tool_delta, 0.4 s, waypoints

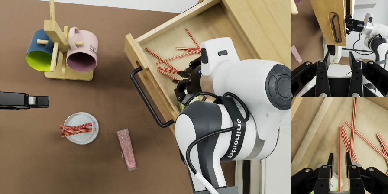R 156 752 122, -29 94 18, 52 0 85, 23. L -168 665 51, 97 23 0, 23 -97 0, 44. Camera 1010, 9 99 10, 100 -9 0

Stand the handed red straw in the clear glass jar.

R495501519500500500501 L500500500500500500501
